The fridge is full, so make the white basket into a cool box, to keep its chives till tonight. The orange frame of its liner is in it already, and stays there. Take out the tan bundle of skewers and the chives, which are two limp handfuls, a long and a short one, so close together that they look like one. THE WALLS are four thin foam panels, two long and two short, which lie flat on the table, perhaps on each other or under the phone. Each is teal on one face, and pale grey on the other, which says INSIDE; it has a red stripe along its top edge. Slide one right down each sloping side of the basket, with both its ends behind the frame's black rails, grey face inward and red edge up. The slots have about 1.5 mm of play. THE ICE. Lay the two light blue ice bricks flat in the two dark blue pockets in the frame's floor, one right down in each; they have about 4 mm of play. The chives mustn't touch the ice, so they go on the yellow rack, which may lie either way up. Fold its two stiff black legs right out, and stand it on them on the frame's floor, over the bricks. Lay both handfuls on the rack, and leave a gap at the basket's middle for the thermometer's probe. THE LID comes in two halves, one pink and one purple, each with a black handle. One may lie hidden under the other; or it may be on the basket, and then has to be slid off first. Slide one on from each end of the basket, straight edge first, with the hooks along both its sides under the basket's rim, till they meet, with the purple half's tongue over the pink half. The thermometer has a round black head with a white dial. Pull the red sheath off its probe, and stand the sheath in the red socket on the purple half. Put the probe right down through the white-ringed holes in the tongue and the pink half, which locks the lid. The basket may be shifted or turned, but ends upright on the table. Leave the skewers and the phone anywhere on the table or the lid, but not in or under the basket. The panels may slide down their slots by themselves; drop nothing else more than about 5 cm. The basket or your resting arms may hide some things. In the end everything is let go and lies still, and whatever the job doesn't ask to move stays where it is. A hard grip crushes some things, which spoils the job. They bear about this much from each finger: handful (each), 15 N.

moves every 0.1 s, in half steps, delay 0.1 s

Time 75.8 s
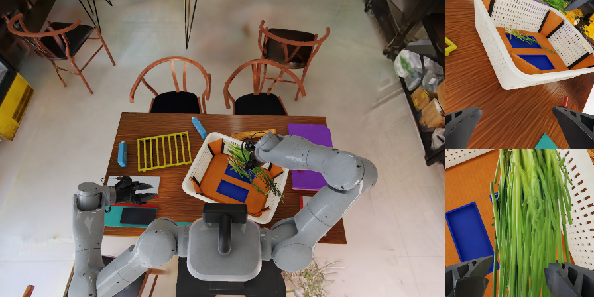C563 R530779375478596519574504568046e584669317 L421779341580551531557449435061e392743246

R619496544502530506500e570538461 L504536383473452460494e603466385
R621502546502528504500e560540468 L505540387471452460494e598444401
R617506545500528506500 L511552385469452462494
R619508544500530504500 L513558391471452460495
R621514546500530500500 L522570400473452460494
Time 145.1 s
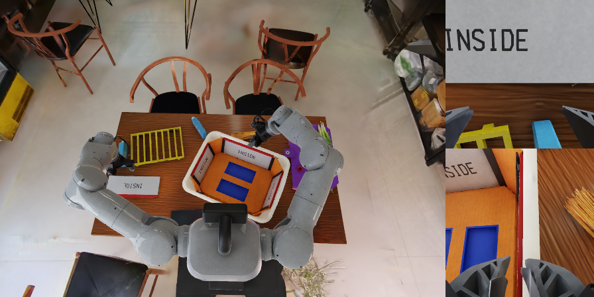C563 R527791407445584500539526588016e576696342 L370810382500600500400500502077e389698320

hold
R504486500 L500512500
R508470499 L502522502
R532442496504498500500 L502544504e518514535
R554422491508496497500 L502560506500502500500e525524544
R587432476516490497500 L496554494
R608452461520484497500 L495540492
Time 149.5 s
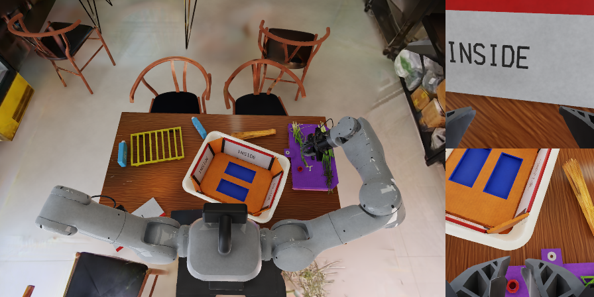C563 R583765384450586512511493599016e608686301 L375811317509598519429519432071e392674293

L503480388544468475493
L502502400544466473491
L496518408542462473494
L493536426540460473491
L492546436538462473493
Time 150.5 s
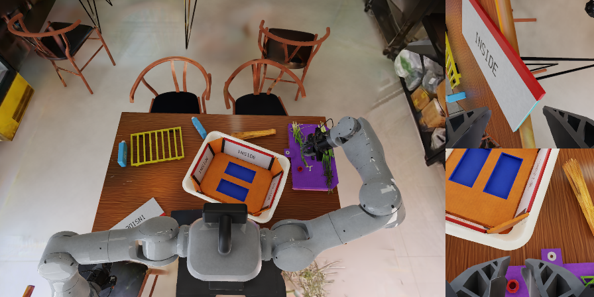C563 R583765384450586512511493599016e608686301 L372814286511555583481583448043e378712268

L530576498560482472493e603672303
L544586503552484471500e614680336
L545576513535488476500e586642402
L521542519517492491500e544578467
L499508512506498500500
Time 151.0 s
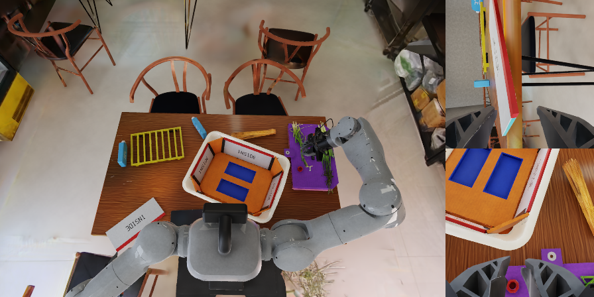C563 R583765384450586512511493599016e608686301 L375824285509526596498597474035e393733239

hold
hold
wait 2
L501500510
L501500520
L500498536500500500493
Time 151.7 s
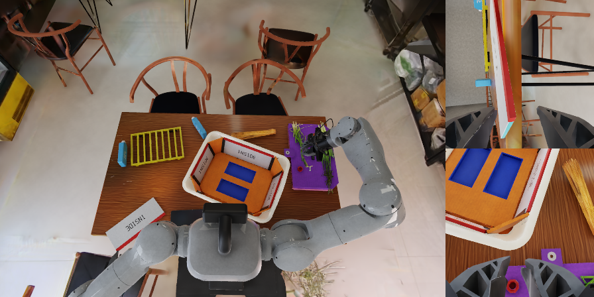C563 R583765384450586512511493599016e608686301 L375825287509524597498597476035e394735238

L501496544500500502493e507490488
L501496540500502500494e513494481
L494492530
L497494518502500502484
L500496506502500502485
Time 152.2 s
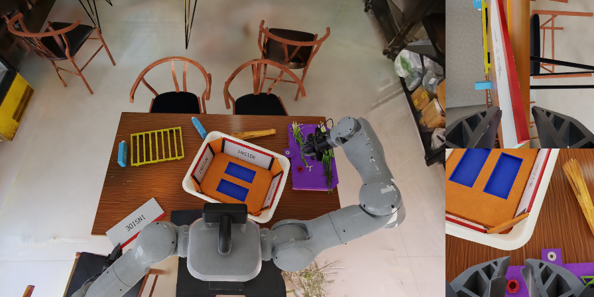C563 R583765384450586512511493599016e608686301 L375824295509525596498597475022e395734237

L498498502500498500493e509500489
Le509500489
L498490500500500500495
L500482500500500500495
L500468500500500500494
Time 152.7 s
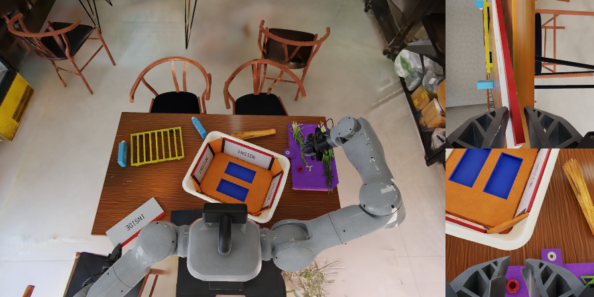C563 R583765384450586512511493599016e608686301 L375823295509524597498597476012e395732236

L500460500498500500495e511460479
L500454500498500500495e514456475
L498446500
L498458500500500502492
L498468498500500502493
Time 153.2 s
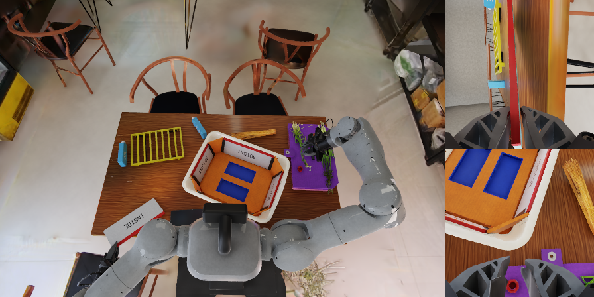C563 R583765384450586512511493599016e608686301 L376812296509524597498597476006e396723233

L498482498500500500494e513486485
L498492500500500500494e513498487
L498496504500500502494
L500498504
hold
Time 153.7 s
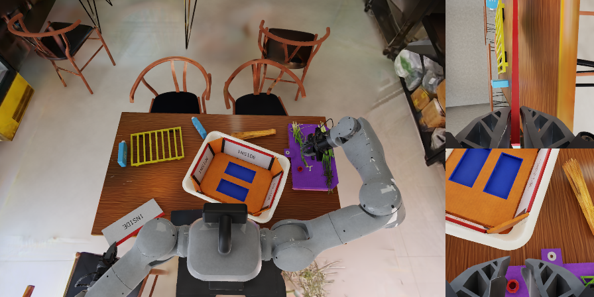C563 R583765384450586512511493599016e608686301 L375809295509524597498597476006e398719231

hold
hold
hold
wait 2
L501488508
L501476518
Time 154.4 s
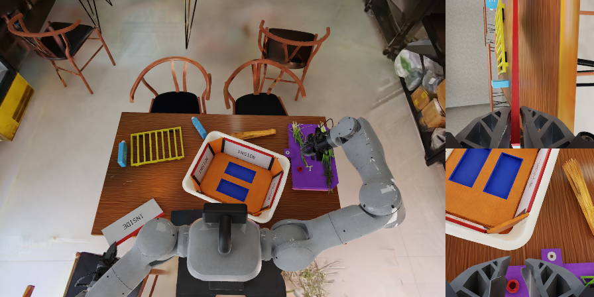C563 R583765384450586512511493599016e608686301 L375809296509525596497597475006e398718231

L511450541502500494494
L522432561501500490494e506438500
L545428577501502482494e506434504
L560428584502502476494
L576432583500508470494
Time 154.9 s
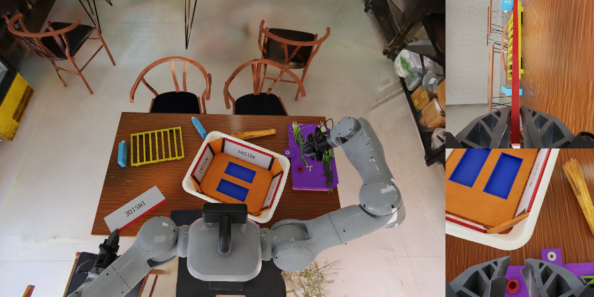C563 R583765384450586512511493599016e608686301 L381795309511524597507597475006e398706232

L579434579498512468494
L583438577494518468494
L589440574490522469494
L595444568484530471494
L600446566482538473494e478442568
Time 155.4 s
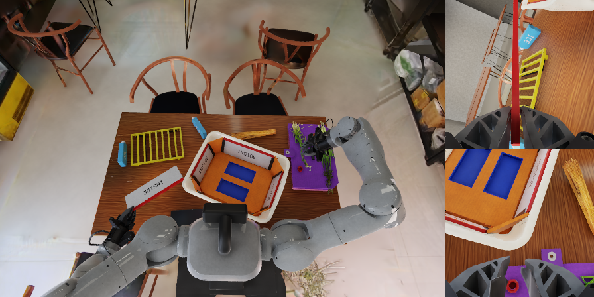C563 R583765384450586512511493599016e608686301 L402780329531524592531589466006e396692240

L604450561479544479494e477444580
L610456553475550484494
L611460545471554492494
L613464541470558498494
L614472531468558504494
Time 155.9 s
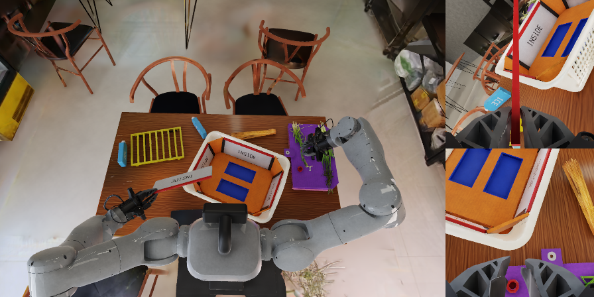C563 R583765384450586512511493599016e608686301 L429768343569536563524571434006e393678260

L614480521467558512494
L613488507463556518494
L612496499461552523494
L607512479464544526494
L598526466466538526494e531488580
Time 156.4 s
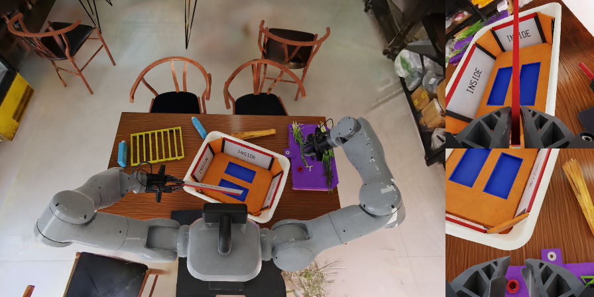C563 R583765384450586512511493599016e608686301 L457765346580559512480544412006e400664289

L570524465475526518494e497514542
L547508479488514507494
L519506491494506504494
L506502496
hold
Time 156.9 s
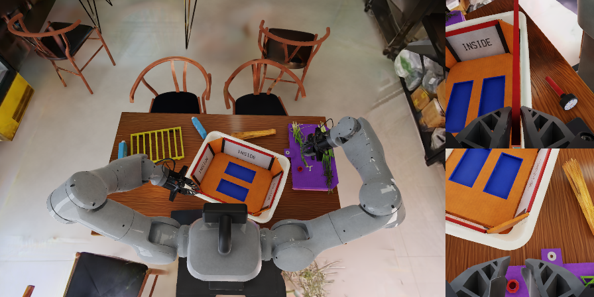C563 R583765384450586512511493599016e608686301 L470769340572568489461526412006e405662301

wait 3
L500506506
L501514510
L503518510
L503520508502500502494e479522509
L502518506e476522508
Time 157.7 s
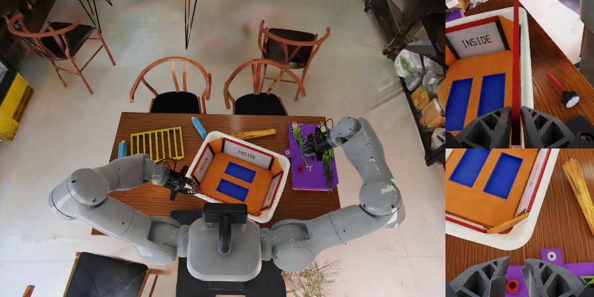C563 R583765384450586512511493599016e608686301 L470772341572569489461526412006e404664303

L504514504
L500510498
L498506494
L497504490
L497504490
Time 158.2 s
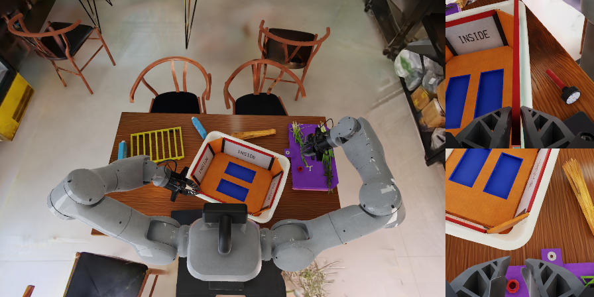C563 R583765384450586512511493599016e608686301 L470775341571569489461526412006e401667304

L498504494
L500508496
L502514500
L502516500
L502518502
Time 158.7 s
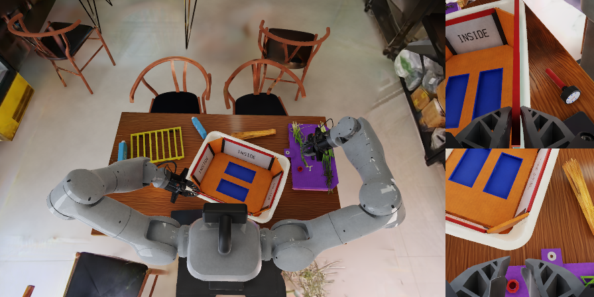C563 R583765384450586512511493599016e608686301 L470777341572569490461527412006e400668304

L500518502
L500512500e488516505
L500504498e490510501
hold
hold
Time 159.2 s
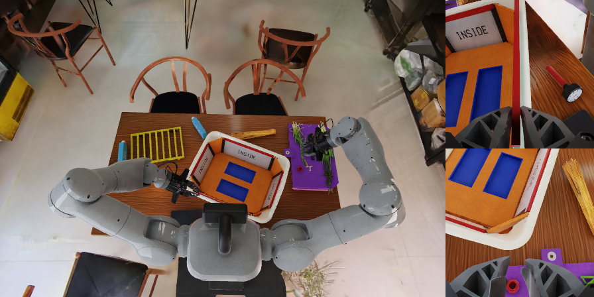C563 R583765384450586512511493599016e608686301 L470779341572569490461527412006e398671307

hold
L500514502
L502526506
L505540510
L507548512
L505542510
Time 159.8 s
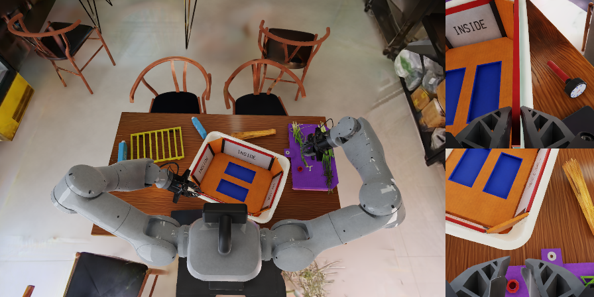C563 R583765384450586512511493599016e608686301 L470785343571569490461527412006e397675311

L505534508e485536523
L502518504500500498514e489524511
L502506500500500498510
L500500502500500500507
hold
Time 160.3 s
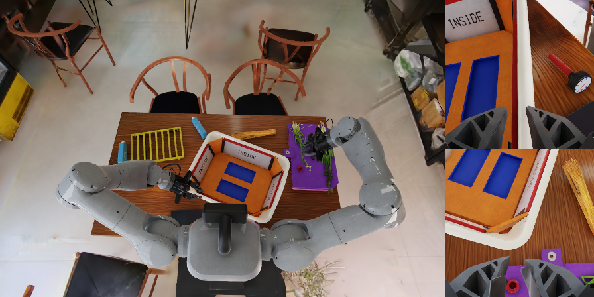C563 R583765384450586512511493599016e608686301 L471791344572569489461527412016e395680315

hold
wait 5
L494486500
L488472503
L477446516504492494500
L470424528507482490500
